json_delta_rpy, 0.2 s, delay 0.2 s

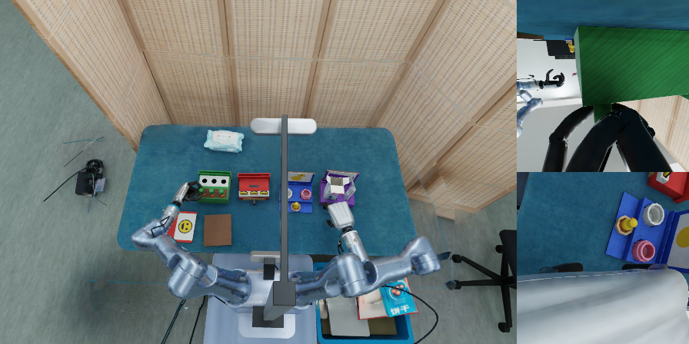R 303 -246 171, 24 44 -87, 89 27 38, 43, tips -10 93 120, -25 127 143, -25 80 84, -39 82 69, -57 80 62. L 431 306 81, 24 -97 0, 97 24 -1, 19, tips 25 95 111, 55 111 138, 46 80 85, 53 84 62, 67 80 48. Camera -134 30 1366, 47 1 -88, 3 -100 0

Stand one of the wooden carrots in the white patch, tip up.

{"right": {"grip": 0.39}, "left": {"position": {"x": -0.4, "y": 0.8, "z": 24.9}, "grip": 0.08}}
